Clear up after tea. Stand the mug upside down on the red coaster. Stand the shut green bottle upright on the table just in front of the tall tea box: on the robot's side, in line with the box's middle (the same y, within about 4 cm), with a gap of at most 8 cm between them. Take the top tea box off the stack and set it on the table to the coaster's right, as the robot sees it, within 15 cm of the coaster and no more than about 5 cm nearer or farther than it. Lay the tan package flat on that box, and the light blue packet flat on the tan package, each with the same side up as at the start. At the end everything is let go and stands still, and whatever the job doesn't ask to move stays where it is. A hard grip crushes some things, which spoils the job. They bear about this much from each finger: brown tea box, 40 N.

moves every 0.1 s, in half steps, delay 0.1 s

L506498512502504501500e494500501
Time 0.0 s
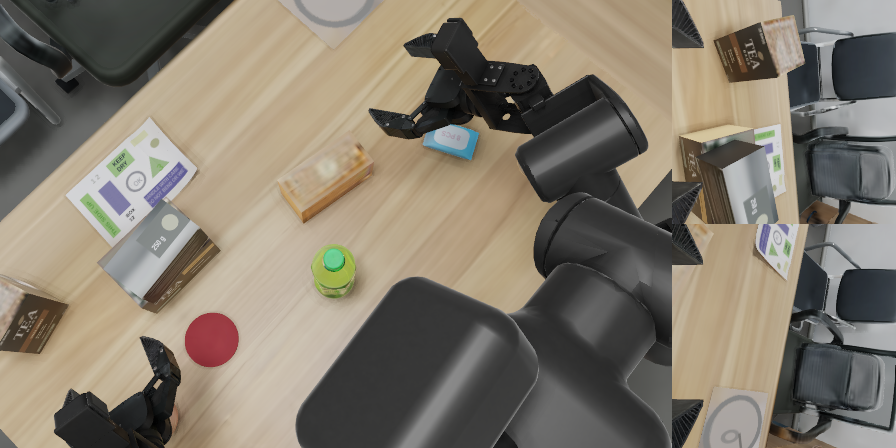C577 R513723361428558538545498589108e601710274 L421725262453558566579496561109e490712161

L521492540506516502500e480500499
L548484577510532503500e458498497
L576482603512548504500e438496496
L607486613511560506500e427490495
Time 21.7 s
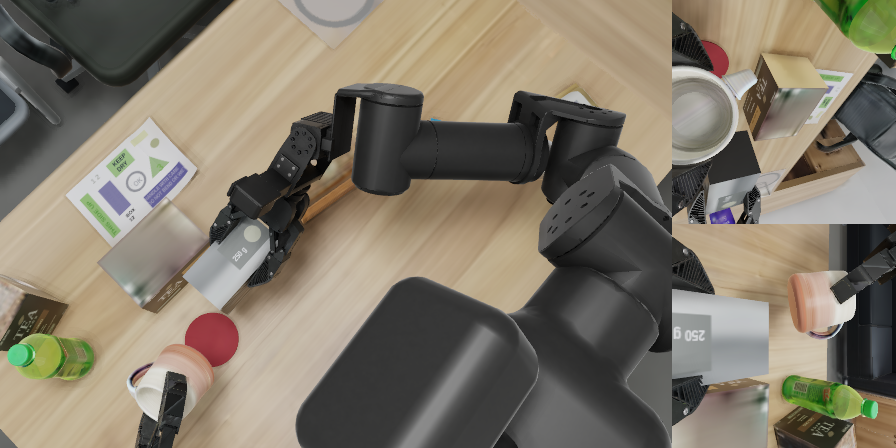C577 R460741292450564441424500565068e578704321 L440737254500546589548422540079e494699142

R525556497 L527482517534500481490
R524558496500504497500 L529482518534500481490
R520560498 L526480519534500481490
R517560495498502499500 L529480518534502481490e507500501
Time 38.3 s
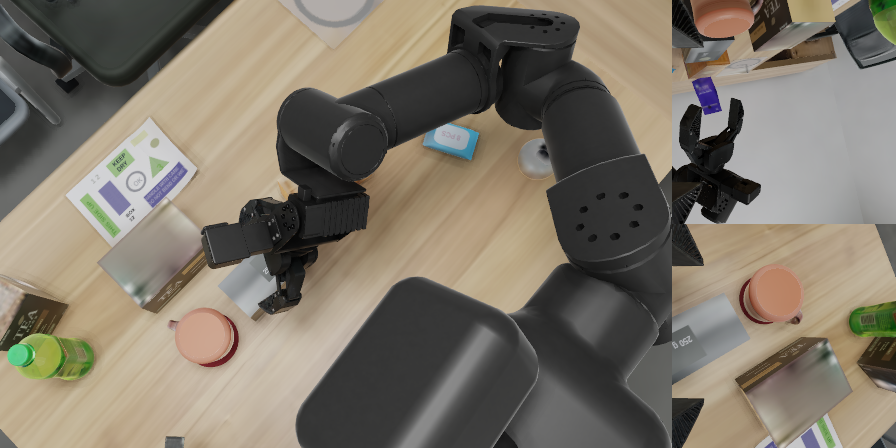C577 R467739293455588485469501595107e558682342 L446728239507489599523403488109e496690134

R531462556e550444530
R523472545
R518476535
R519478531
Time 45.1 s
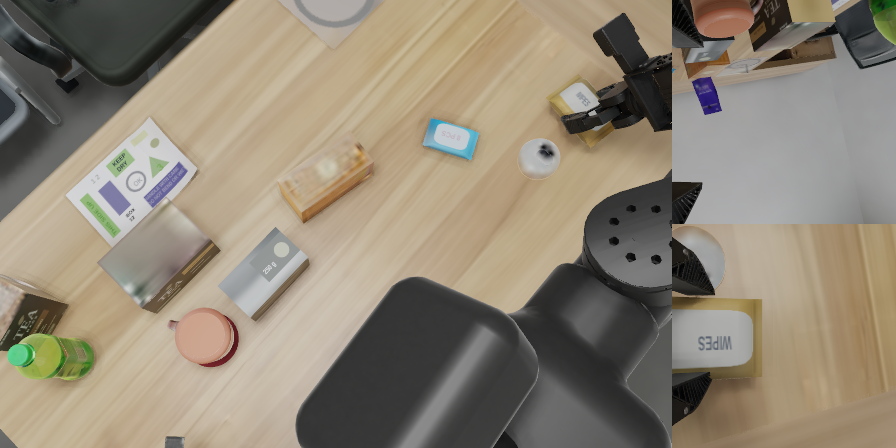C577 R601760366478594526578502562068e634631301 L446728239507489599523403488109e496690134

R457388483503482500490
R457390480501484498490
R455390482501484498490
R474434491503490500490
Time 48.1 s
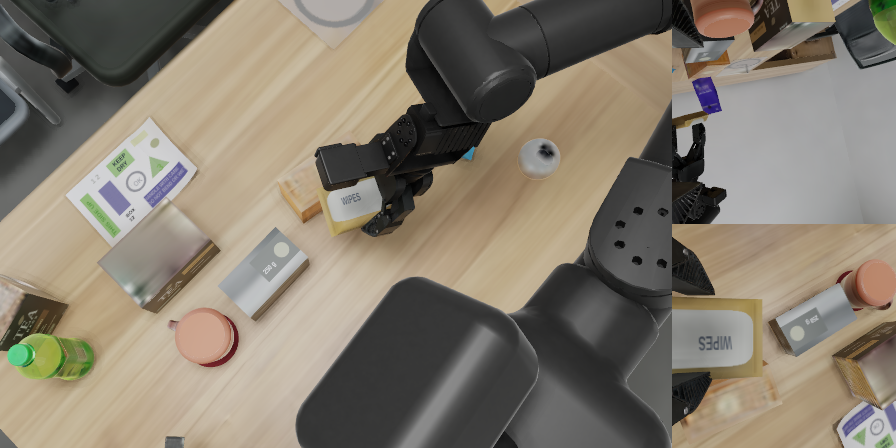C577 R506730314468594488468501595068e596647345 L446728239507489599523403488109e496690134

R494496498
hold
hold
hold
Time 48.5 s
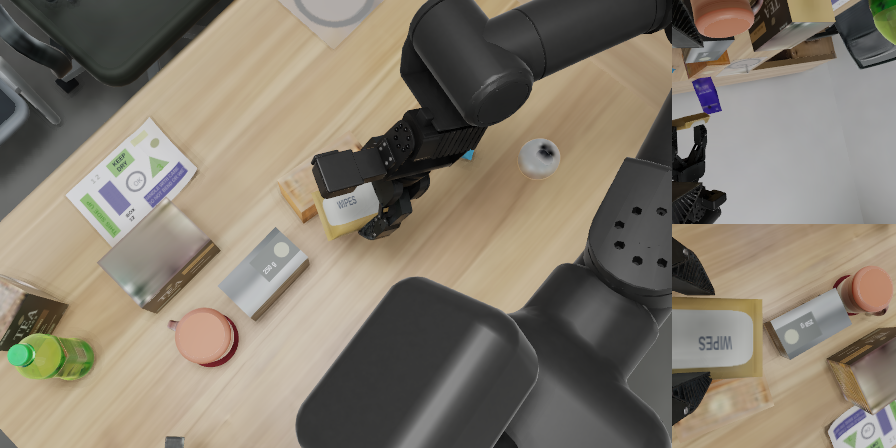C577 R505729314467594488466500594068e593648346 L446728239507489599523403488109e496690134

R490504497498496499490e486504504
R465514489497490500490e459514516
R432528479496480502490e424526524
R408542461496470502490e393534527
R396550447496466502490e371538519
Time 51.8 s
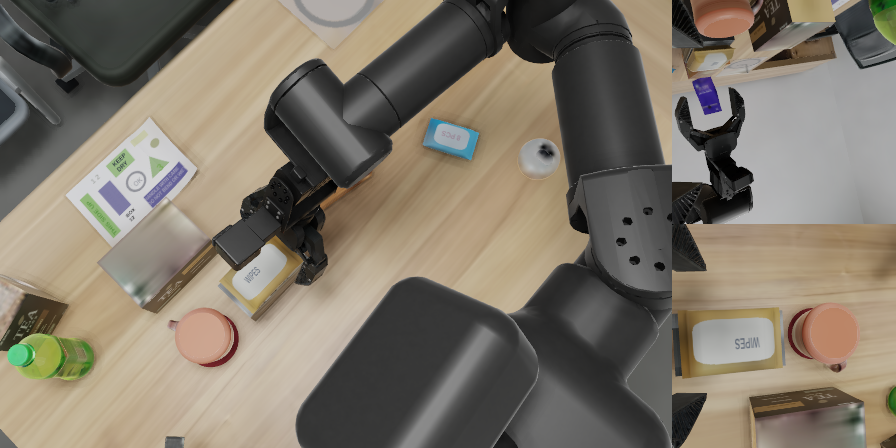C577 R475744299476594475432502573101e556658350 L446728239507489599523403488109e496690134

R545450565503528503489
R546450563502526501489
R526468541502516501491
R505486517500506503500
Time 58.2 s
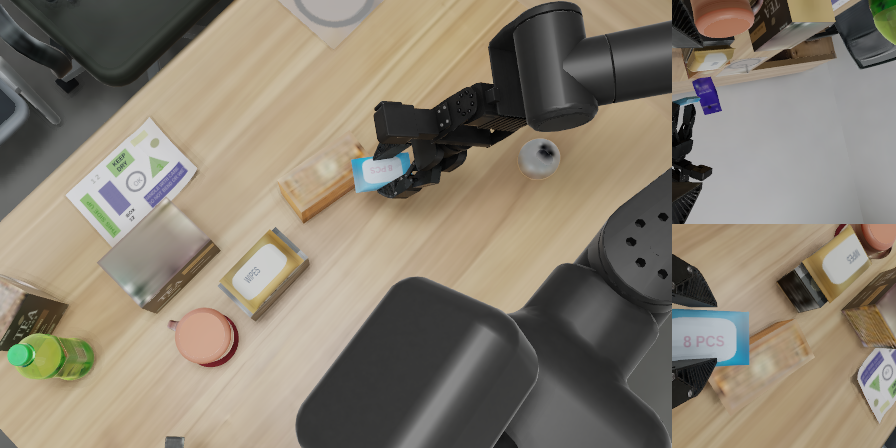C577 R513741329452587490484502599047e617645331 L446728239507489599523403488109e496690134

R416432445502470504490
R417434443503470503490
R416432445503468503490
R447456470502482504490
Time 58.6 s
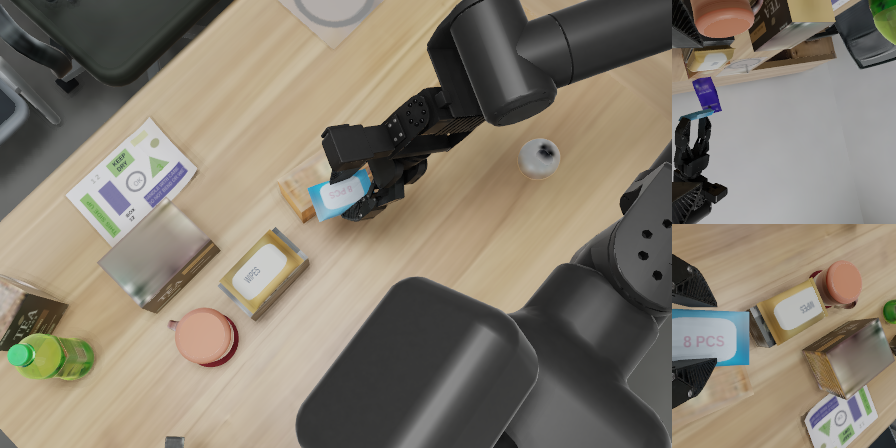C577 R498729316455587480463502593047e603645341 L446728239507489599523403488109e496690134

R477482497502494504490
R497498503
hold
hold
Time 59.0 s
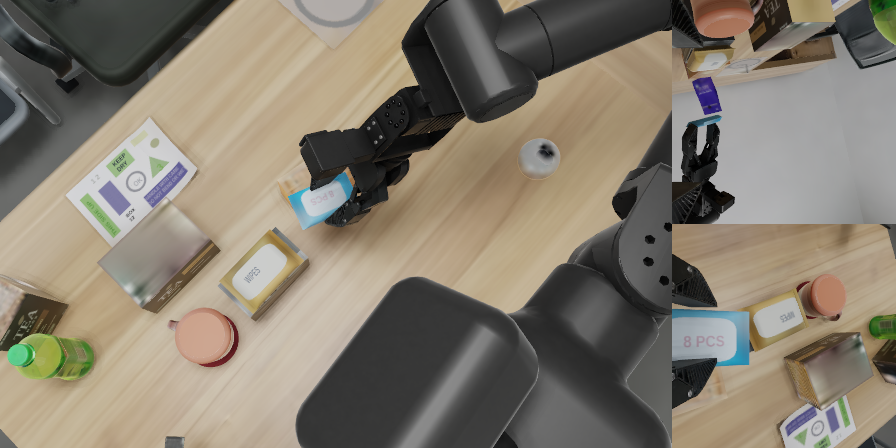C577 R493725314455586479458501591047e597644345 L446728239507489599523403488109e496690134

hold
R493502499501498498490e488502506
R478516492504488498490e462508518
R457534480504474498490e429518527
R439548461503466497490e402534531
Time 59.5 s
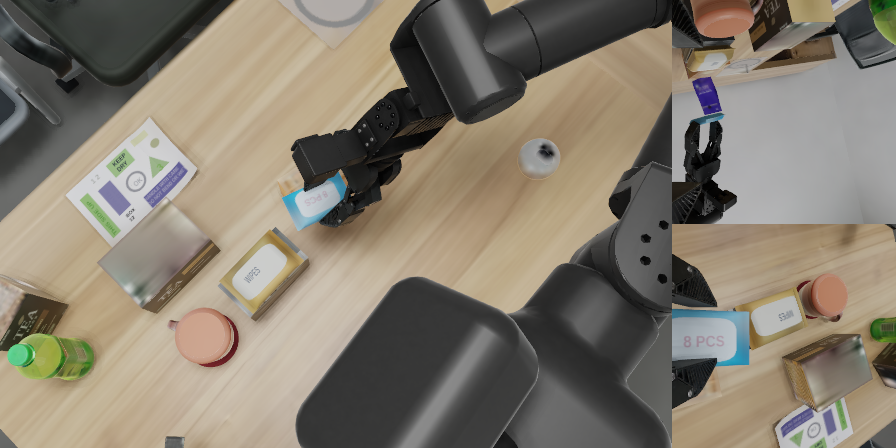C577 R490727314456587478453499588047e591646347 L446728239507489599523403488109e496690134

R424554441500464497490e383552526
R419554422497464497490e381566514
R425548411494468501490e393570501
R439536417493476502490e417564492
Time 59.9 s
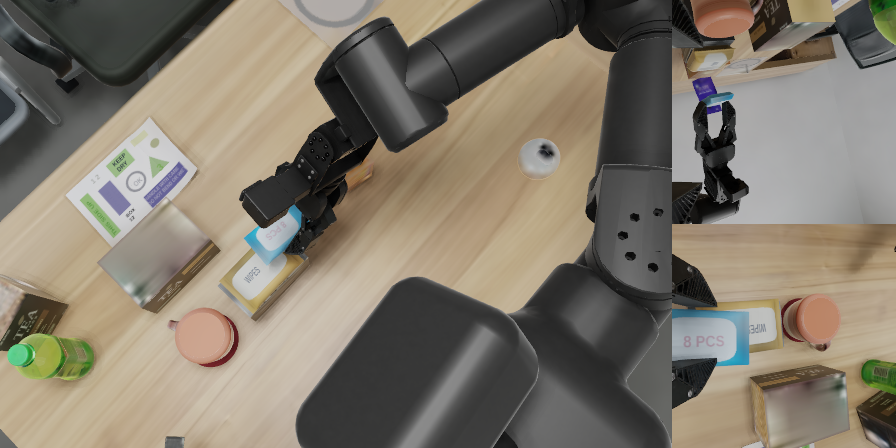C577 R475737302464588469432499574047e571655351 L446728239507489599523403488109e496690134

R464522443494486501490e449544490
R486508473496494499490e478520495
R497502495
hold
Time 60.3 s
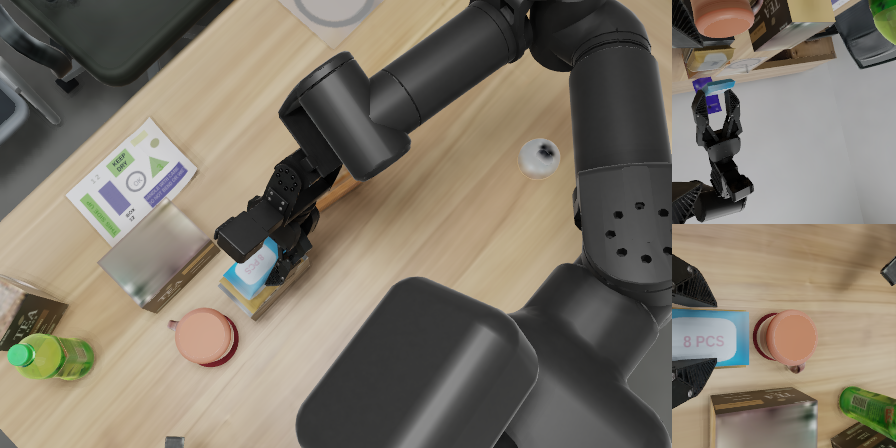C577 R468741293467587463426501567047e561663350 L446728239507489599523403488109e496690134

hold
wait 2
R498530499
R498560499
R509560495
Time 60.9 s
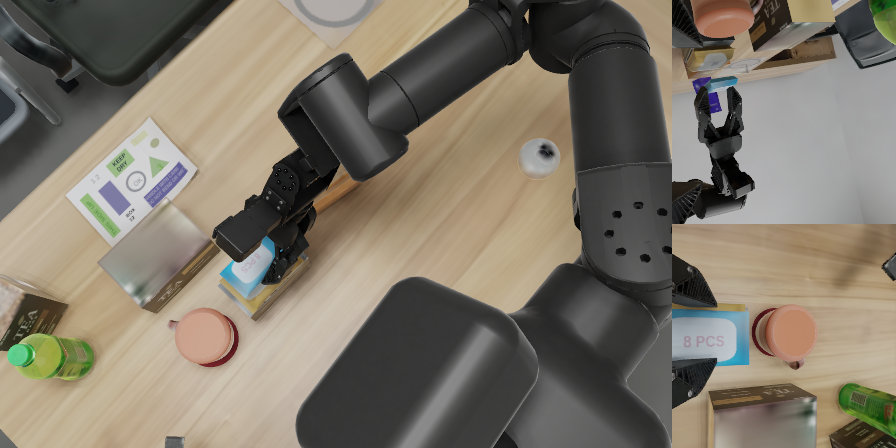C577 R467744294466586463426500567047e561664350 L446728239507489599523403488109e496690134

R509530495500500497536
R503508497500500500536
R500502500500500500532
R501502498500500500514
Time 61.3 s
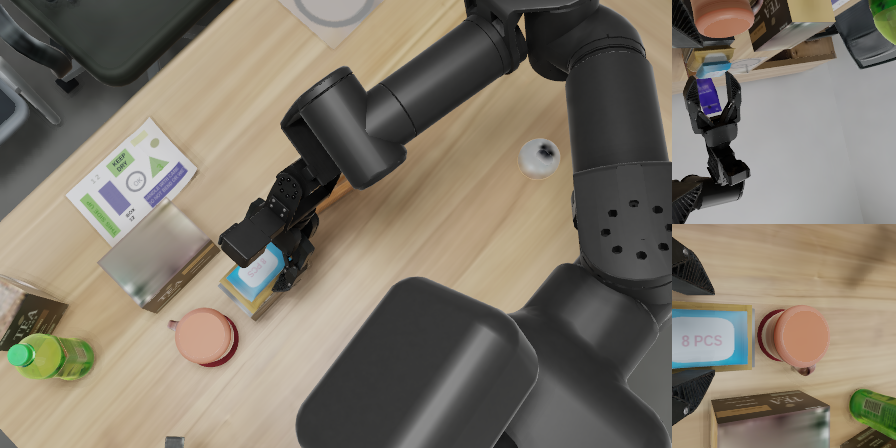C577 R468749293466586462426500567073e561666349 L446728239507489599523403488109e496690134

hold
hold
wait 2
R511468512
R521436522
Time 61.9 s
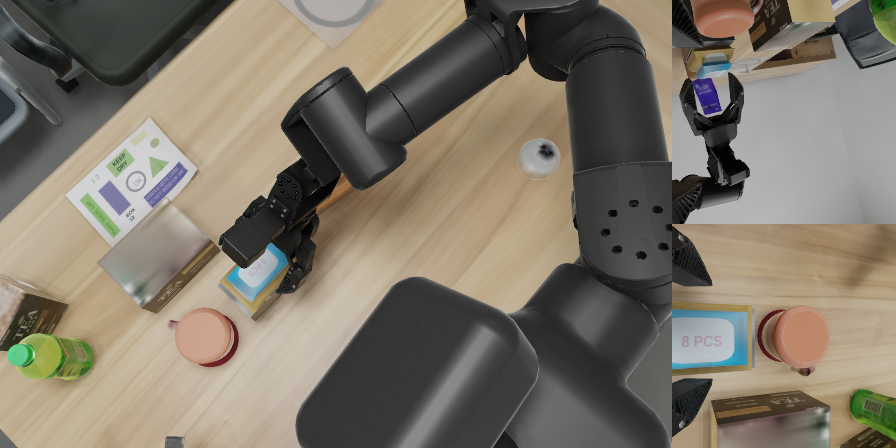C577 R469749293467586462426501567082e562665349 L446728239507489599523403488109e496690134

R518410538503500503509
R520400539503500503509
R509436528502502504507
R499474514
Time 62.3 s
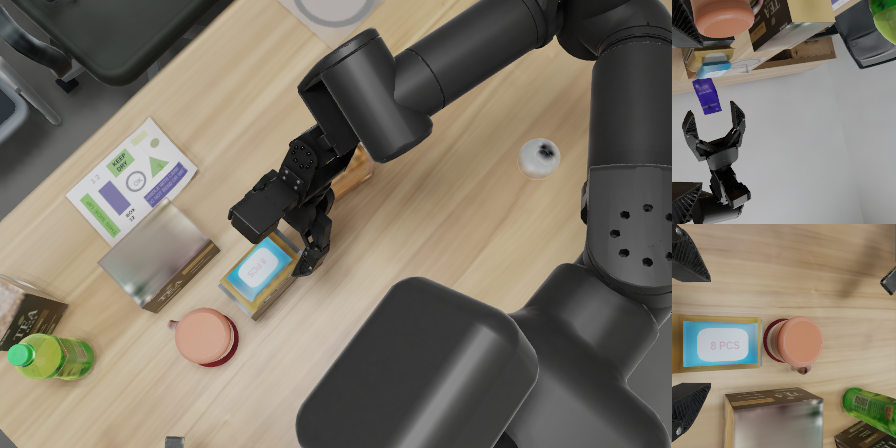C577 R474734298467587462426501567089e568658351 L446728239507489599523403488109e496690134

R500496503
hold
R497498503
R497498503
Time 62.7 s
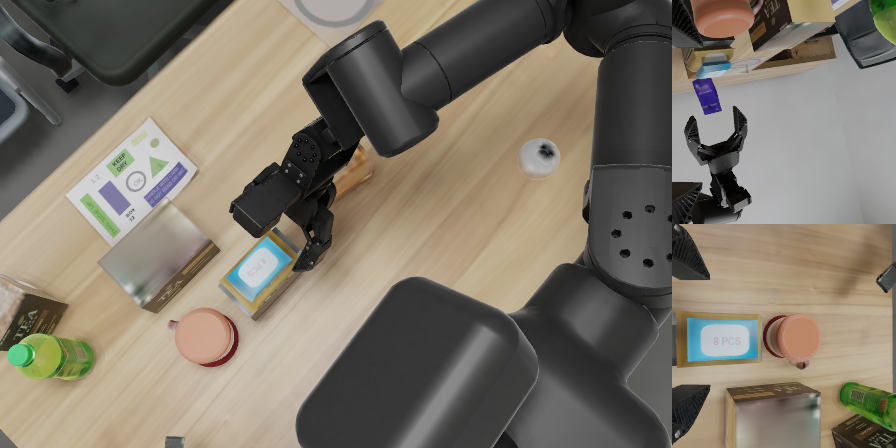C577 R474732299466586462426500567090e570657351 L446728239507489599523403488109e496690134

hold
hold
hold
hold
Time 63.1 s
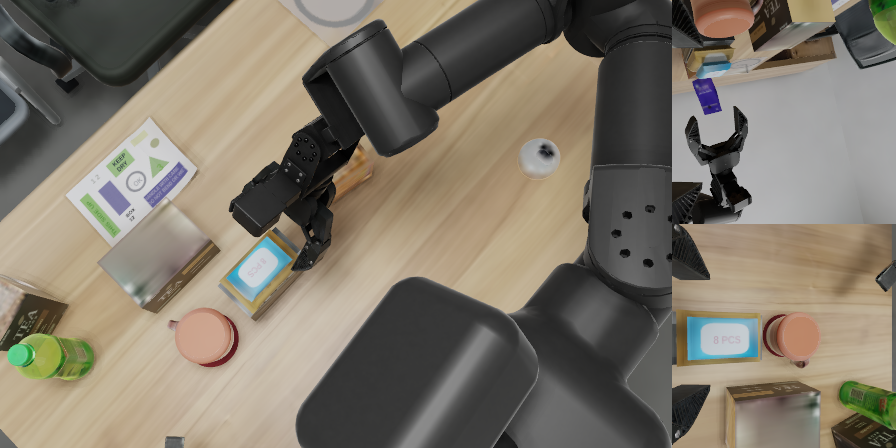C577 R474732299466586463426500567090e570657351 L446728239507489599523403488109e496690134

hold
hold
hold
hold
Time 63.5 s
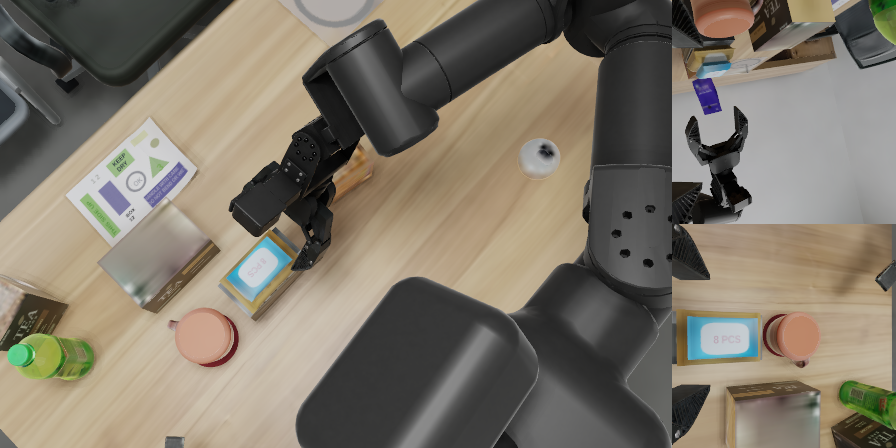C577 R474732299466586463426500567090e570657351 L446728239507489599523403488109e496690134

hold
hold
hold
hold
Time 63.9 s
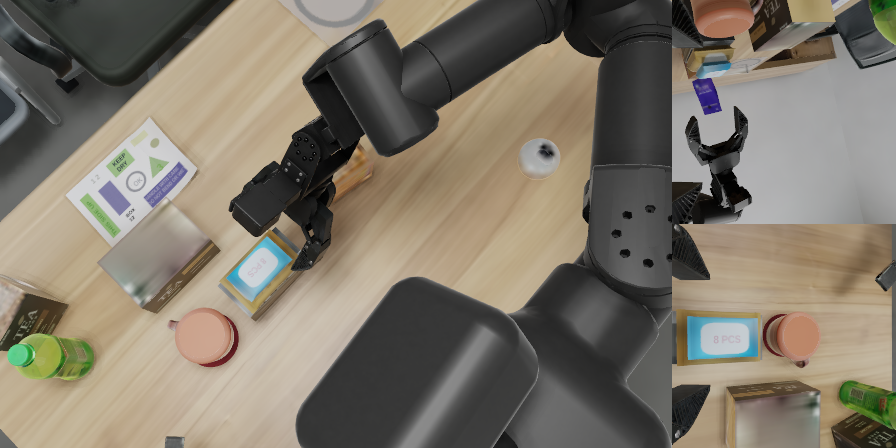C577 R474732299466586463426500567090e570657351 L446728239507489599523403488109e496690134

done
